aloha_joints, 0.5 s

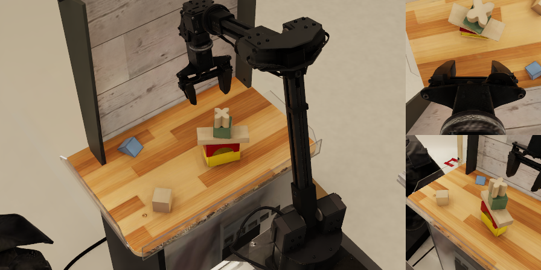R joints -11 19 6 -2 77 2, 318 -67 113, -20 2 -98, 22 97 -3, 52. Camera -355 455 966, 53 -40 -75, -62 -79 -1
[-0.197, 0.326, 0.098, -0.027, 1.347, 0.028, 1.00]

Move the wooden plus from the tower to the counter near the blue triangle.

[-0.182, -0.002, 0.350, 0.001, 1.283, 0.337, 0.92]
